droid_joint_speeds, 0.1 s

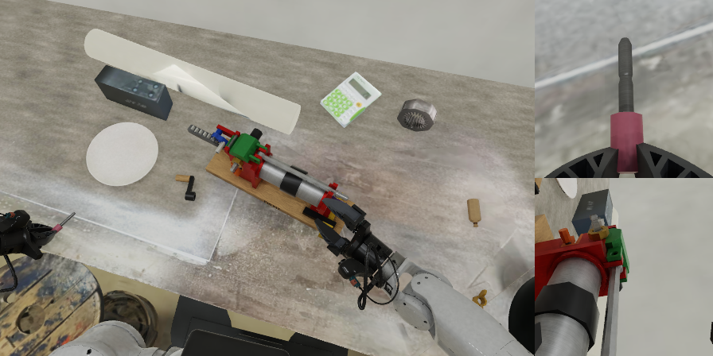R joints 65 -15 -100 -129 -10 -15 -28, 374 -101 184, 52 85 -10, 22 -2 97, 89. L joints -20 37 24 -91 -25 23 -66, 216 576 16, 45 -21 -87, -42 -91 0, 16. Camera 105 -29 965, 38 9 -92, 23 -97 0

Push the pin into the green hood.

[0.20, -0.27, 0.02, -0.09, 0.72, -0.09, 0.37, 0.02, 0.08, 0.01, -0.27, -0.09, 0.02, 0.12, -0.17, 1.00]
